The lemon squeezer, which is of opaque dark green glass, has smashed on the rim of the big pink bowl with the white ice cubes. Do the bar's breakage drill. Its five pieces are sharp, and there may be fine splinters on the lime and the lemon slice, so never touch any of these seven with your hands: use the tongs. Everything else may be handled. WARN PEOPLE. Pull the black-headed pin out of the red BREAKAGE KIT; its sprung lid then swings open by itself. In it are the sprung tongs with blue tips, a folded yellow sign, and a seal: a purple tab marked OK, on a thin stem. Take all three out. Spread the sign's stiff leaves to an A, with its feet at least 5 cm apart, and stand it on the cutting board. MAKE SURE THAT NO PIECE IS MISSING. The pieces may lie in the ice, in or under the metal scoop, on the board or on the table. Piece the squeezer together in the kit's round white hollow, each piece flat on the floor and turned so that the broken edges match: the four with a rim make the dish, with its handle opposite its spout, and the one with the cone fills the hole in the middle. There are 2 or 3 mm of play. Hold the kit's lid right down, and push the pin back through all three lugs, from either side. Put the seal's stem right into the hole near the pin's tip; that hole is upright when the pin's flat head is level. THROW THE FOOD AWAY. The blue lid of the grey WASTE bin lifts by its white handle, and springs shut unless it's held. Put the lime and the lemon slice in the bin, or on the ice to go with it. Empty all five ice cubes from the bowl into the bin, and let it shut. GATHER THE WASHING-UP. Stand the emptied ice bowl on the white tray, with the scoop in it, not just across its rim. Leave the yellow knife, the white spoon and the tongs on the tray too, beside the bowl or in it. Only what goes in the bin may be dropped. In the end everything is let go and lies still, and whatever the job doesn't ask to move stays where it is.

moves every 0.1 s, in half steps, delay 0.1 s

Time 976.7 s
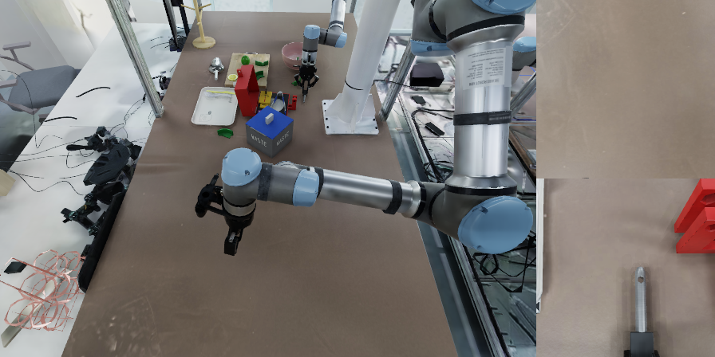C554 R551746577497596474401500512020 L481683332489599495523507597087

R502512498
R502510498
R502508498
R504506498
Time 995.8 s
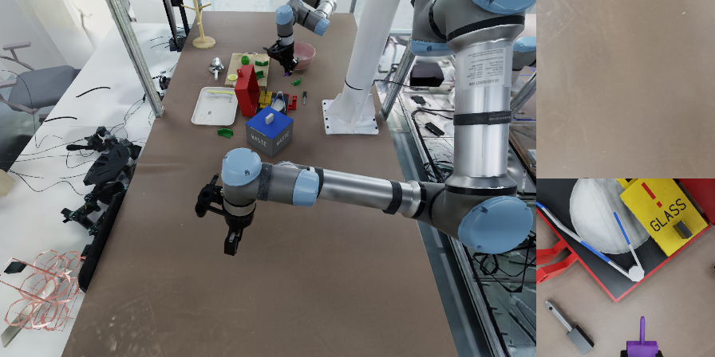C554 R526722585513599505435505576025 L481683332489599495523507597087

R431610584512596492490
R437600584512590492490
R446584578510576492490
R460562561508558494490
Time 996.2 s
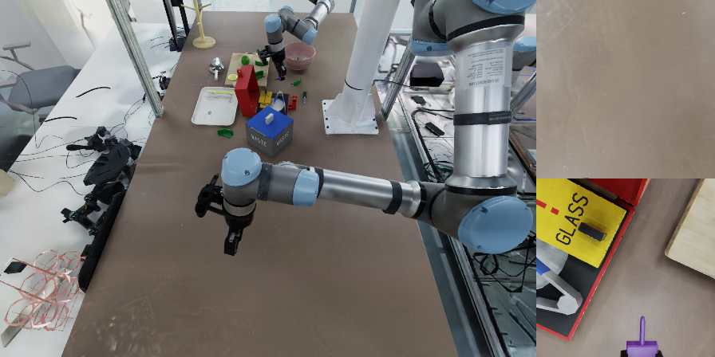C554 R518735594518598504469502595025 L481683332489599495523507597087

R473540541506538496490
R485524524504522498490
R490512512502512500490
R494506506
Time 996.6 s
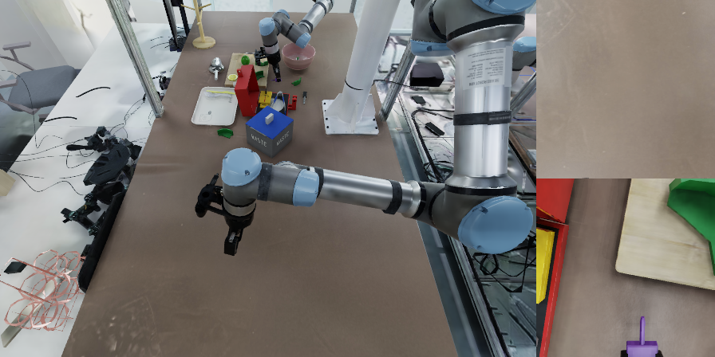C554 R514741600521598503488500599025 L481683332489599495523507597087

R496504502
R498502502
hold
hold
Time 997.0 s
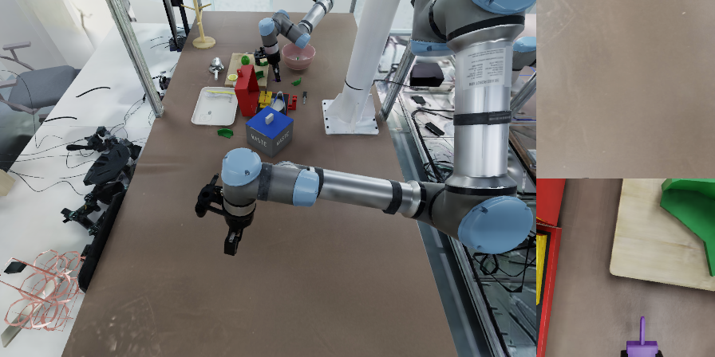C554 R514741600521598503489500599025 L481683332489599495523507597087

hold
R498506500
R498510500
R498514500
R498516500
R500516498
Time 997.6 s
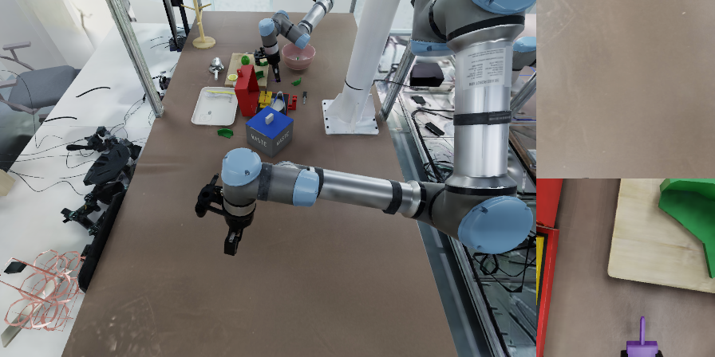C554 R513742601520598502490500599025 L481683332489599495523507597087

R500516498
R500514498
R500514496
R500512496
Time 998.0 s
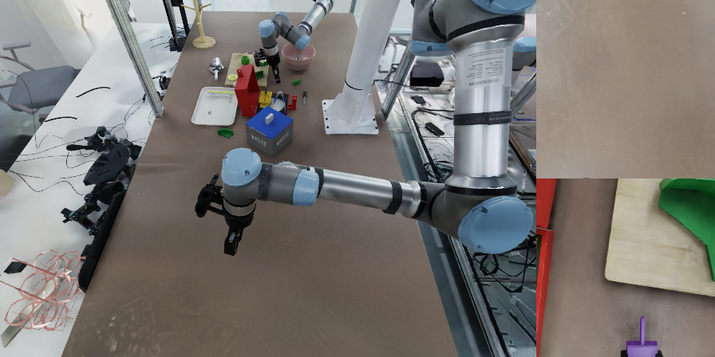C554 R513744601520598503490500599025 L481683332489599495523507597087

R502512496
R502510496
R502510496
R502508496
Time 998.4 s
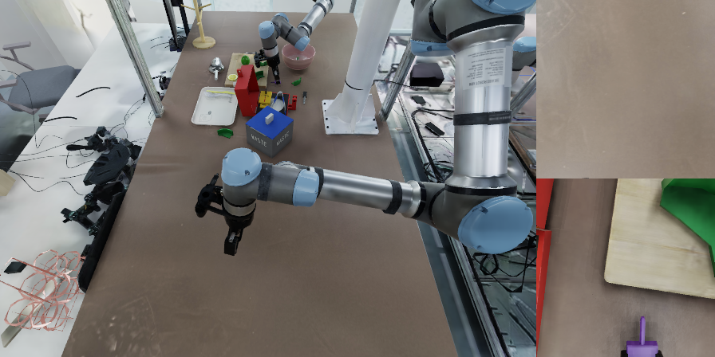C554 R513745601520598503490500599025 L481683332489599495523507597087

R500508496
R500508496
R500508496
R500510498
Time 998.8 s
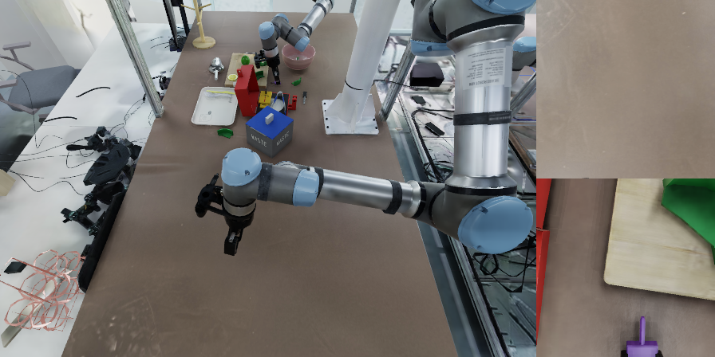C554 R513746601520598503490500599025 L481683332489599495523507597087

R502510498
R502510498
R502508496
R502506496
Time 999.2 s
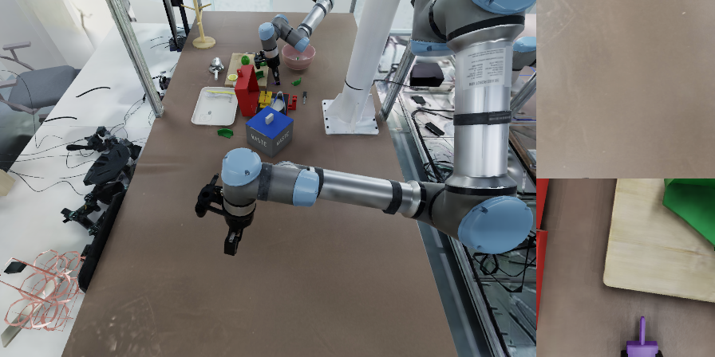C554 R513747601520598502490500599025 L481683332489599495523507597087

R502504498
R500502496
hold
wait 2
R500500498500500500514
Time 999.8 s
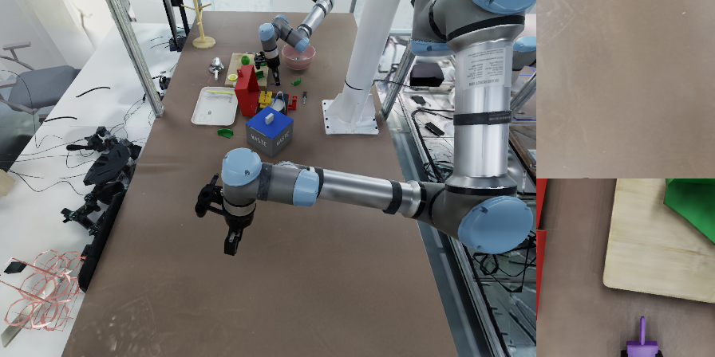C554 R513747601520598503490500599025 L481683332489599495523507597087

R502500498500500500513
R502500498500500498513
R502500500500500498513
R502500500500500498506
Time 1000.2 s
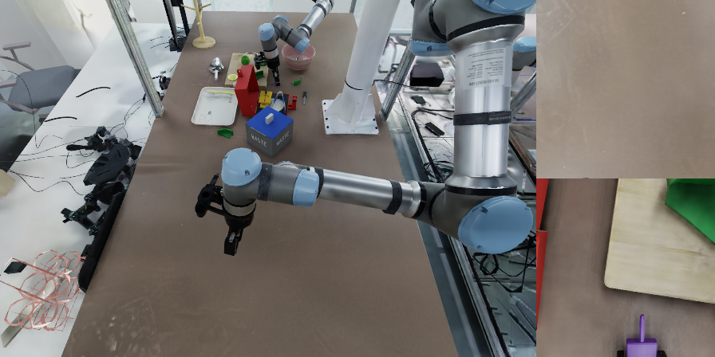C554 R513747601520598502490500599035 L481683332489599495523507597087

hold
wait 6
R500488500
R500476498
R500464498
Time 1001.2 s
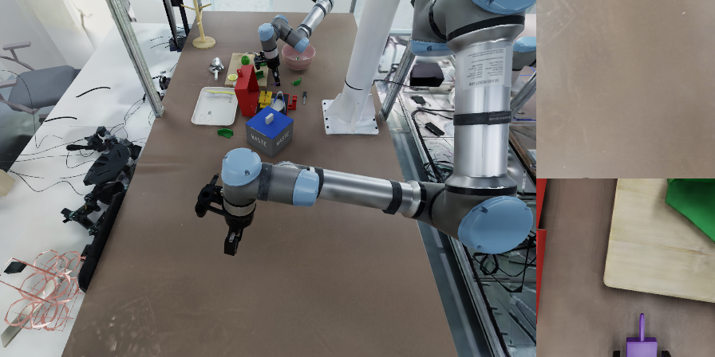C554 R513747601521598503490500599038 L481683332489599495523507597087

R500466498
R500462498
R500460500
R502460500
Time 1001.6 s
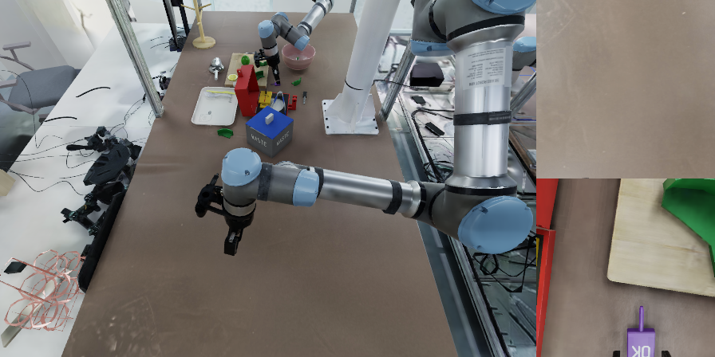C554 R513743601521598503490500599038 L481683332489599495523507597087

R502470500
R502480502
R502488502
R502494502
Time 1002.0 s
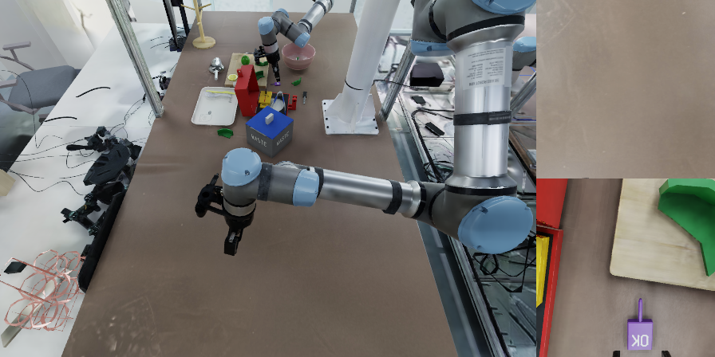C554 R513739600521598502490500599038 L481683332489599495523507597087

hold
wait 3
R506496494500494502500
R521484475502480502500
R543468455506462502500
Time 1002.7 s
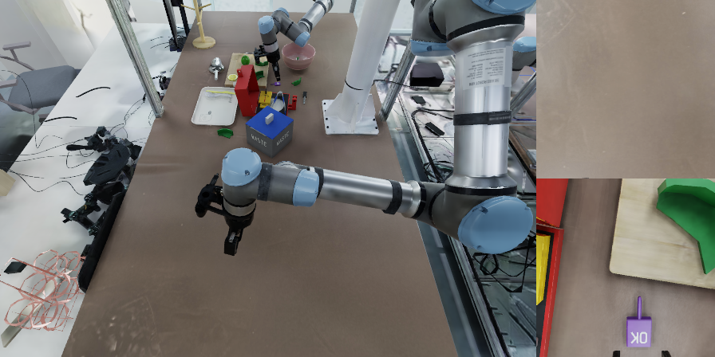C554 R514739601521598503489500599038 L481683332489599495523507597087

R570448434510440500500
R594426421514422498500
R608410421516412496500
R612402431516408494500
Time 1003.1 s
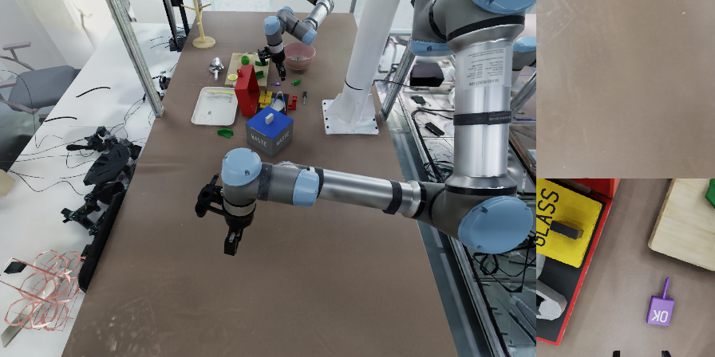C554 R521733594519598511468496595038 L481683332489599495523507597087

R602406447516414494500
R581422464512432494500
R555446478508454496500
R534468487504472496500
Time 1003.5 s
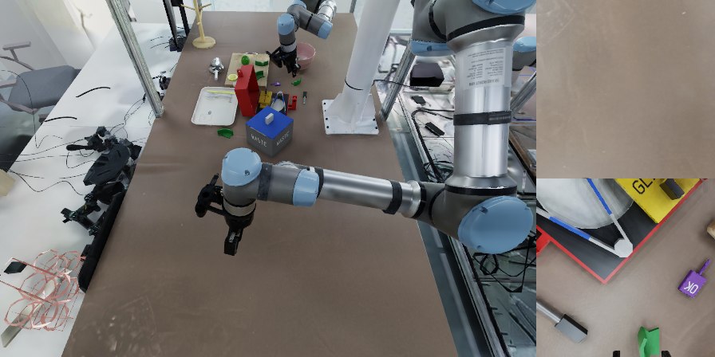C554 R533722587516596523438492578038 L481683332489599495523507597087

R518484491502486498500
R510492494500492500500
R506496496
R504498496
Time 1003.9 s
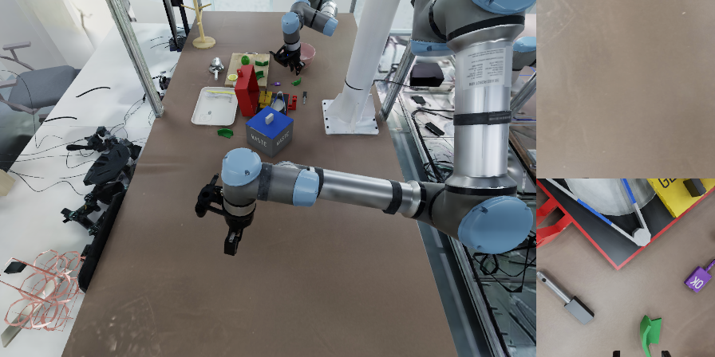C554 R536719586515596526431491572038 L481683332489599495523507597087

R502500496
hold
R496504496502496498500
R484512490504488498500
R465524481506476496500
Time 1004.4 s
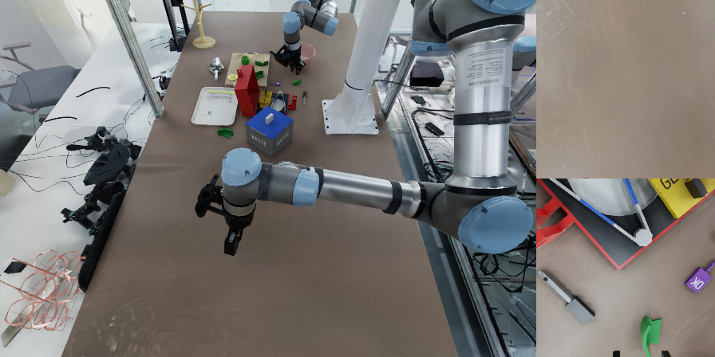C554 R536719586514596526430491571038 L481683332489599495523507597087

R443534470508462494500
R423542462512448492500
R407546455514436488500
R396544449518428483500
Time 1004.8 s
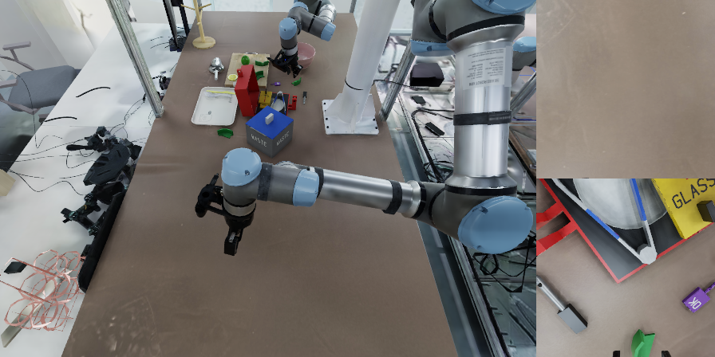C554 R530723583513594531421491560038 L481683332489599495523507597087

R392540447519426481500
R394532449519428479500
R403524453519434479500
R417518459517444481500
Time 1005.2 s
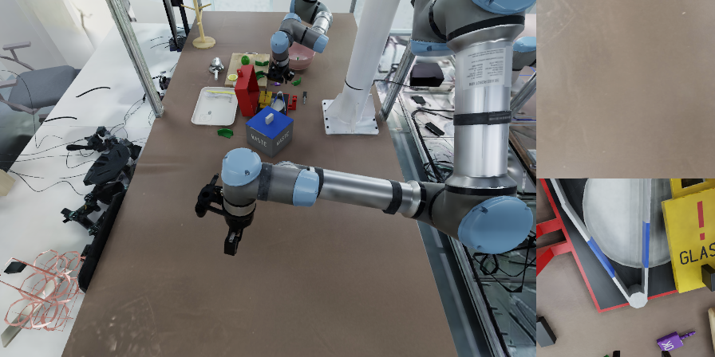C554 R518728577509591541406494534038 L481683332489599495523507597087

R437510468514456484500
R459506479508472490500
R476502487504484494500
R486500492502492496500
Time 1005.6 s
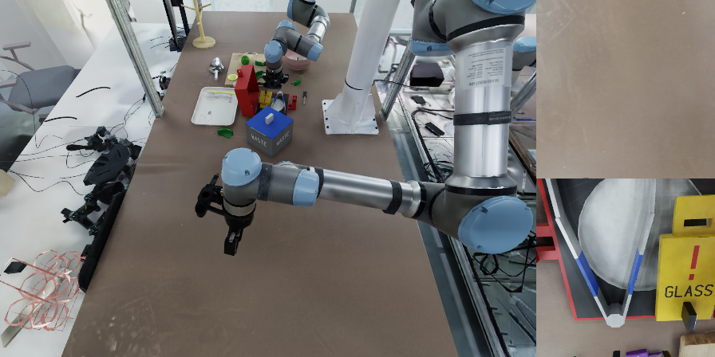C554 R510730574506588547401499514038 L481683332489599495523507597087

R492500496
R496500496
hold
hold
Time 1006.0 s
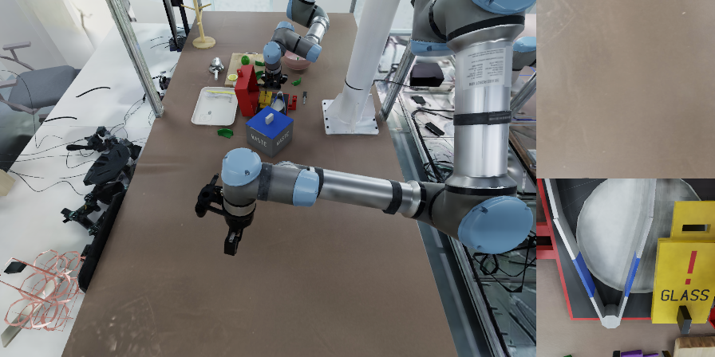C554 R509730573506587548401500512038 L481683332489599495523507597087

hold
R490508498500500500489
R484518500500500500489
R476526501500500500489
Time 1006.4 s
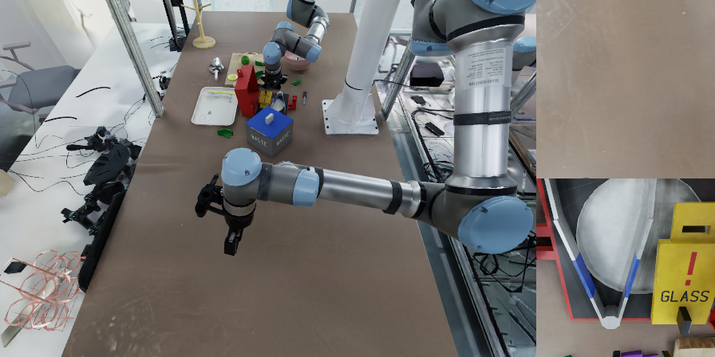C554 R508730573506587548401500512038 L481683332489599495523507597087

R476526501
R472524501
R470520501
R468516503
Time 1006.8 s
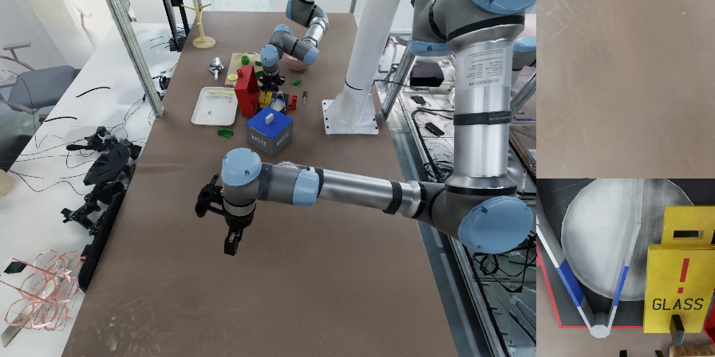C554 R505733573506587548401501512027 L481683332489599495523507597087

R468512503
R470510503
R472508503
R474508503
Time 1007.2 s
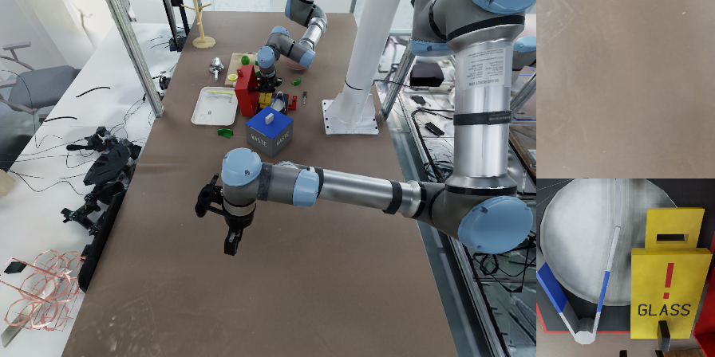C554 R502735574506587548401501512027 L481683332489599495523507597087

R476506503
R480506501
R484508500
R488510500
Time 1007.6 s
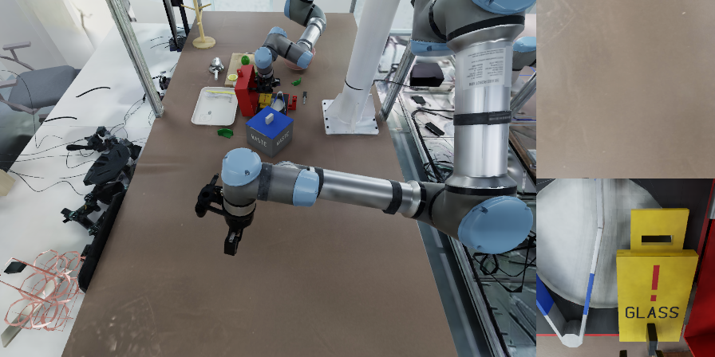C554 R499736574506587548401501512027 L481683332489599495523507597087

R490512500
R492512500
R494512500
R494510500
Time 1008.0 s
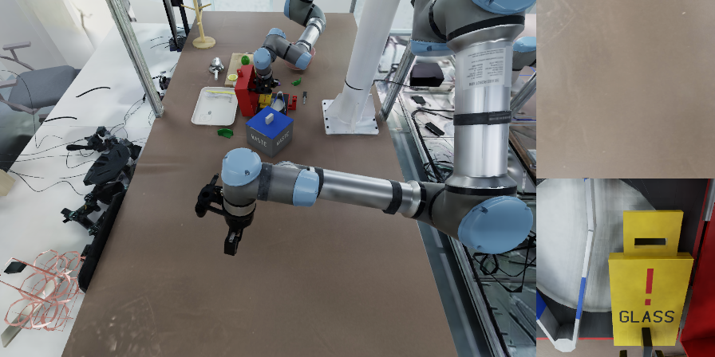C554 R498737574506587548401501512027 L481683332489599495523507597087

R496510500
R496508500
R496508500
R498508500
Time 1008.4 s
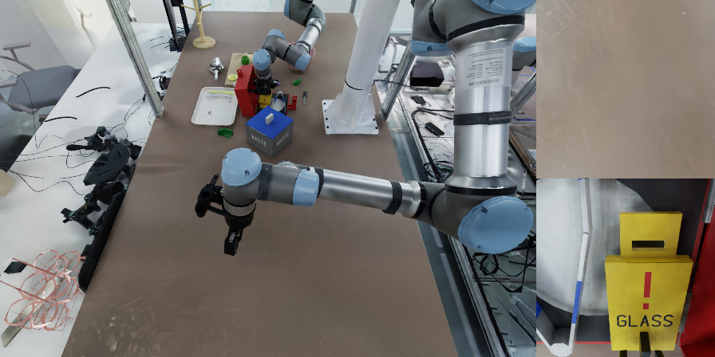C554 R497738574506587548401501512027 L481683332489599495523507597087

R498508500
R498508498
R498508498
R498508498
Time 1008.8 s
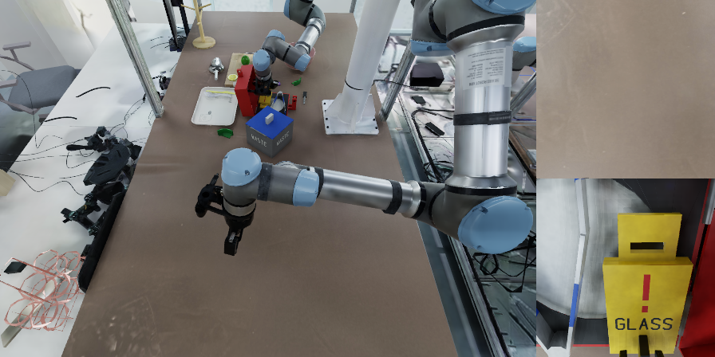C554 R497739574506587548401501512027 L481683332489599495523507597087

R498508498
R498508500
R498508500
R500506500
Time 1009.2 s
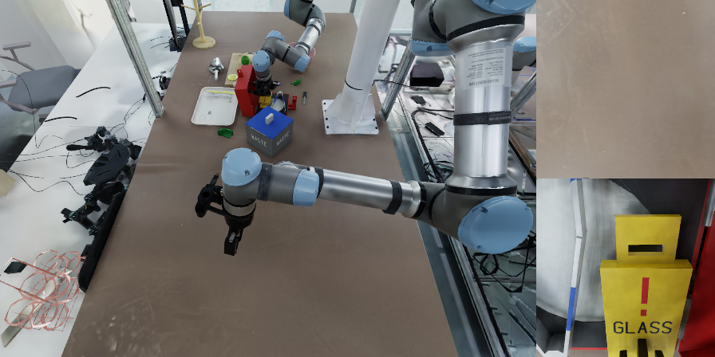C554 R497740574506587548401501512027 L481683332489599495523507597087

R500504500
hold
hold
hold
R500502500500500502473
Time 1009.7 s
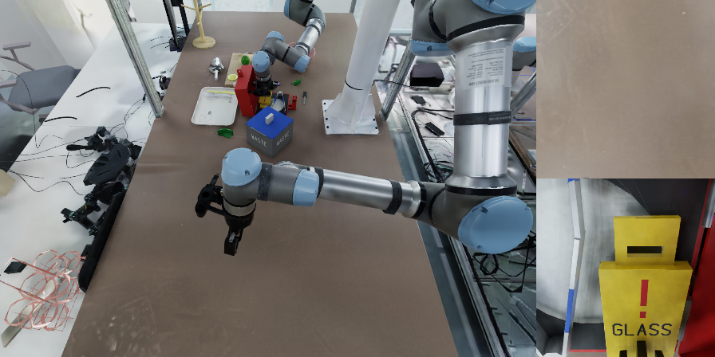C554 R497740574506587548401501512027 L481683332489599495523507597087

R500502500500500502473
R500502500500500500473
hold
R502502500500498500488
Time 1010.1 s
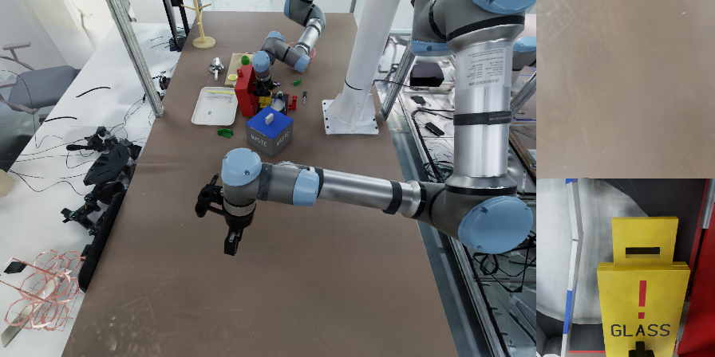C554 R496740574506587548401500512010 L481683332489599495523507597087

R502502500500498500491
R502502500500498500491
R502502500500500500491
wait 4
R506490500
R510480500
R514468500
R514468500
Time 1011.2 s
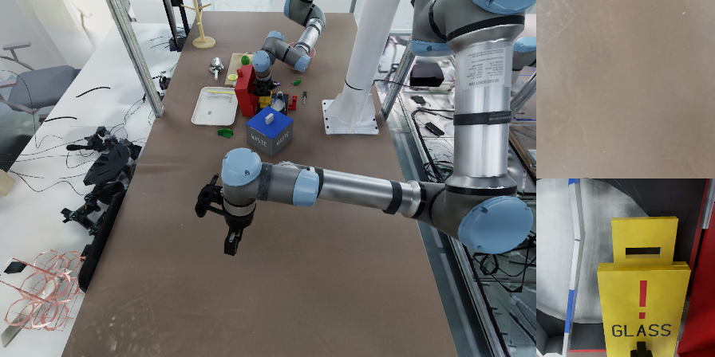C554 R497739574506588548401500512009 L481683332489599495523507597087

R522472499
R528476499
R532482499
R534484499
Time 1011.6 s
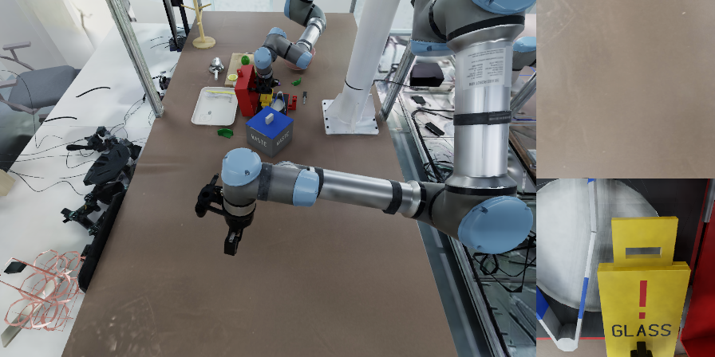C554 R499736573506588548401500512009 L481683332489599495523507597087

R532486499
R530488499
R528490499
R526492499
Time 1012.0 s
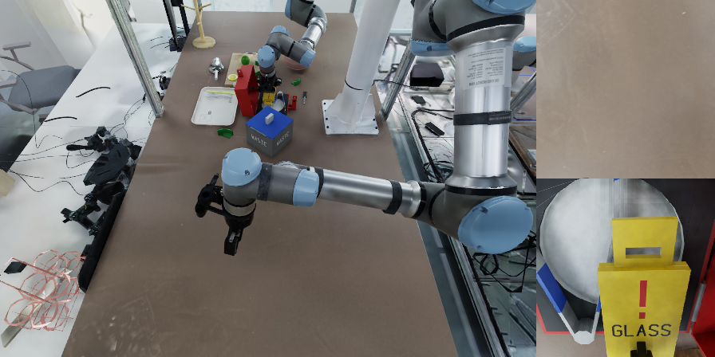C554 R502734573506588548401500512009 L481683332489599495523507597087

R524492499
R522492499
R520494499
R516496500
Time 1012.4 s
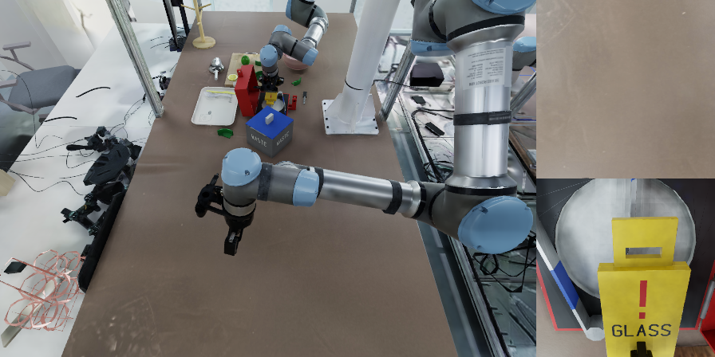C554 R505733573506588548401500512009 L481683332489599495523507597087

R518488499
R520478499
R524472499
R520476499
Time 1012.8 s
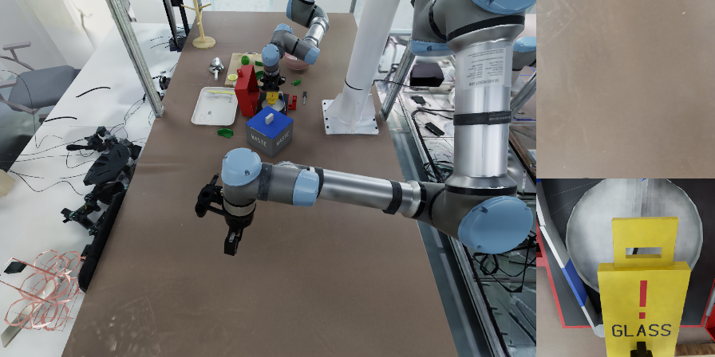C554 R507732573506588548401500512009 L481683332489599495523507597087

R514484500
R508492500
R506496502
R504498502
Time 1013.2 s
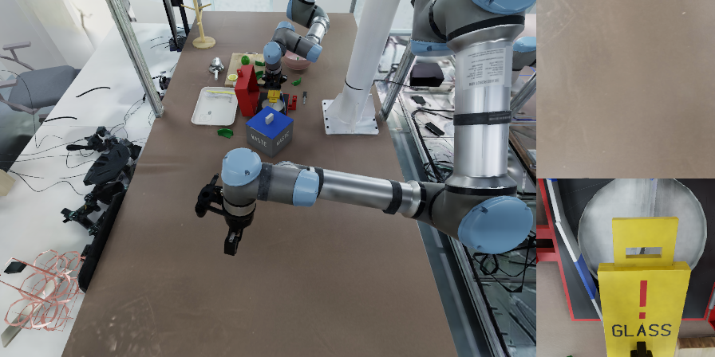C554 R509729572506588548401500512009 L481683332489599495523507597087

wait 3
R503498518
R508490560502502500491
R516478622502506500491
R530458691504510500491
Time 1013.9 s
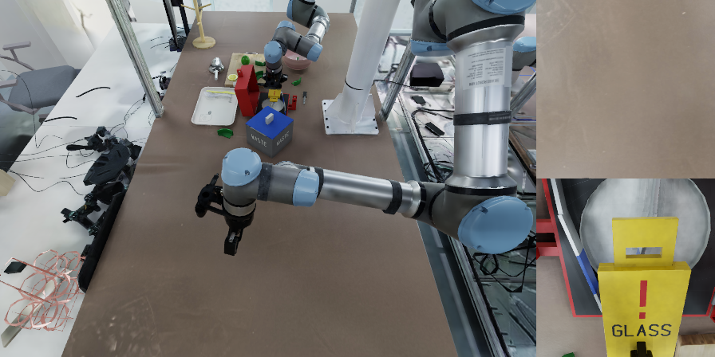C554 R510729575506587548401500512009 L481683332489599495523507597087

R546434749504514500491
R540440709502510500491
R557422730502512500491
R571404736502514500491
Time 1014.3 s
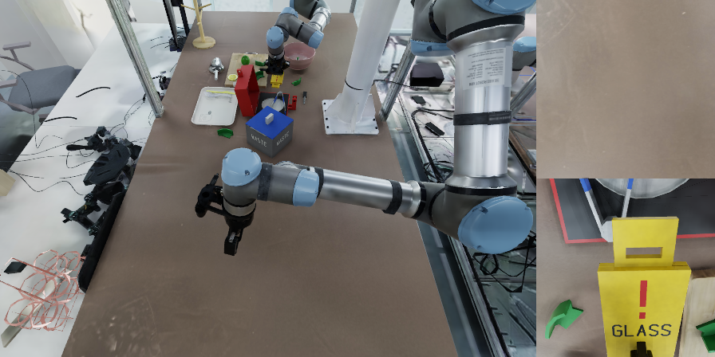C554 R514723600508587549401500516009 L481683332489599495523507597087

R560420686502510500491
R568408686502512500491
R569410666502510498491
R560420636502508498491
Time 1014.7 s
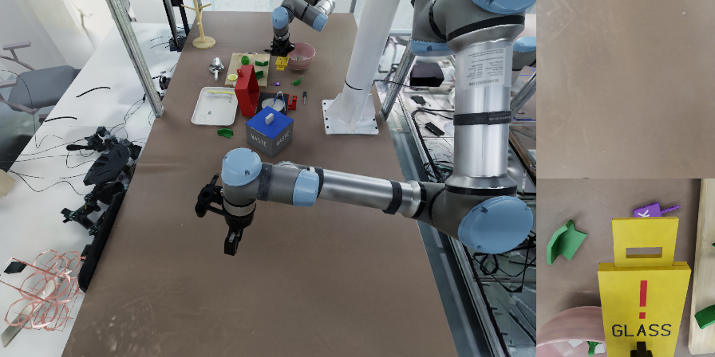C554 R522713624510586550402500521009 L481683332489599495523507597087

R545440597500506500491
R528462559
R513480530
R506490514
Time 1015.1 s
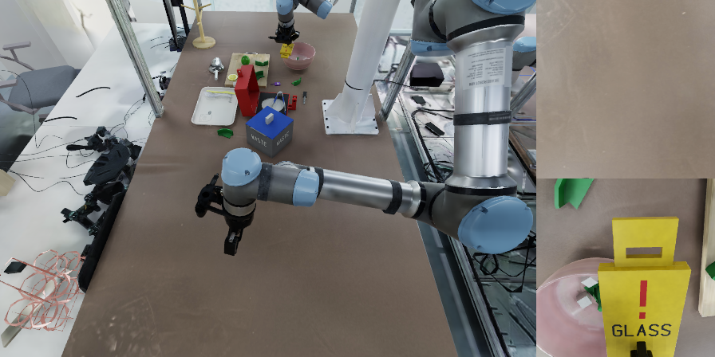C554 R528706637512586550403500524009 L481683332489599495523507597087

R502494506
hold
hold
R488504504500502500491
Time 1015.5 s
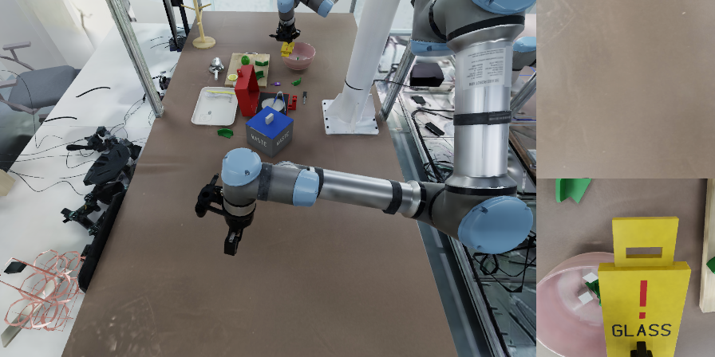C554 R528705639512586549403500524009 L481683332489599495523507597087

R463520517502506500491
R425542540502512500491
R380566570502518500491
R341582607502524500491
R310592648500530500491
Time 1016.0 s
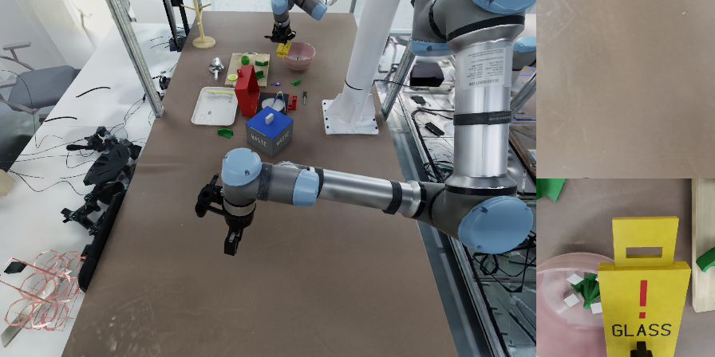C554 R521709643514586550404500528009 L481683332489599495523507597087

R346574627500524500491
R339572657498526500491
R340566683496528500491
R373550650496522500491
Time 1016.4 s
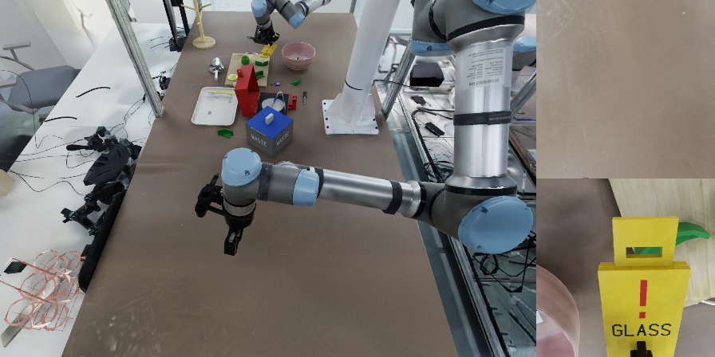C554 R501719659520585548408500538009 L481683332489599495523507597087

R373546672496524502491
R385540678494522502491
R399534675494522502491
R421524649494518502491
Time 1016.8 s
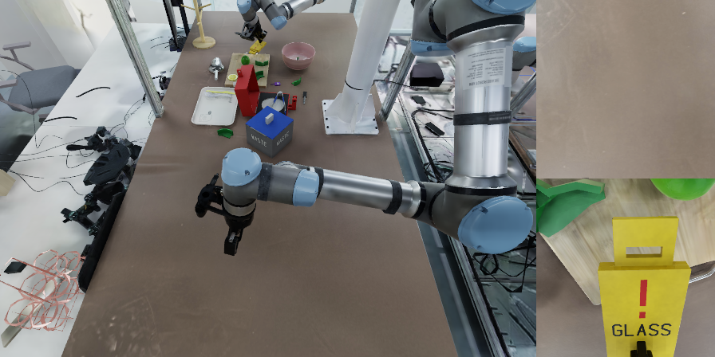C554 R486725680524586545412500548009 L481683332489599495523507597087

R447516604496512502491
R468508563496508502491
R483504533
R490502516
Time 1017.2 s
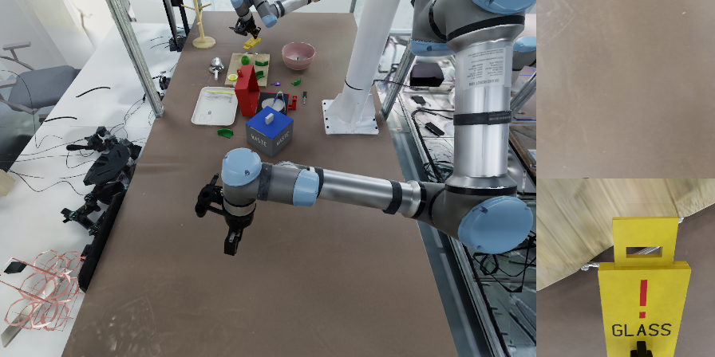C554 R478727694526587541415500553009 L481683332489599495523507597087

R494500508
R496500504
R496500502
hold
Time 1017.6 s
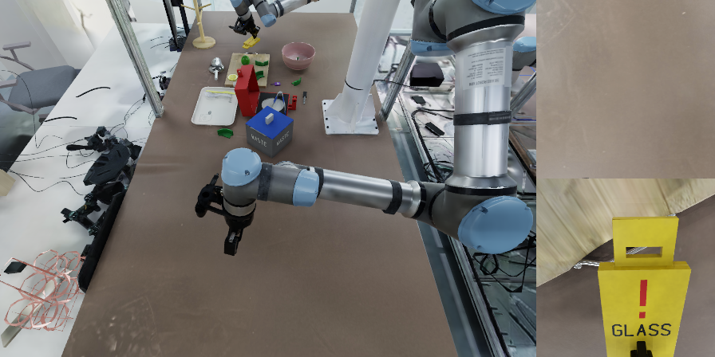C554 R478727695526588541415500553009 L481683332489599495523507597087

hold
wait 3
R494506490
R489514482
R485522474
